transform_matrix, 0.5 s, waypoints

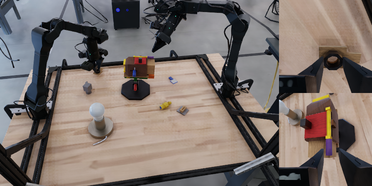R 154 -101 227, -24 60 -77, 91 -15 -40, 22. L 289 202 45, 2 -1 -100, 83 -56 2, 28. Camera -659 95 726, 72 -11 -69, -15 -99 0
right matrix: 0.350 0.906 -0.239 0.154 0.789 -0.148 0.596 -0.101 0.505 -0.397 -0.767 0.227; gripper: 0.022
left matrix: 0.563 0.826 0.016 0.289 0.826 -0.563 -0.008 0.202 0.003 0.018 -1.000 0.045; gripper: 0.028

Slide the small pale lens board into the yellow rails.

right matrix: 0.351 0.906 -0.238 0.154 0.790 -0.150 0.595 -0.101 0.503 -0.397 -0.768 0.227
left matrix: 0.815 0.479 0.326 0.227 0.558 -0.800 -0.221 0.207 0.155 0.362 -0.919 0.075; gripper: 0.000
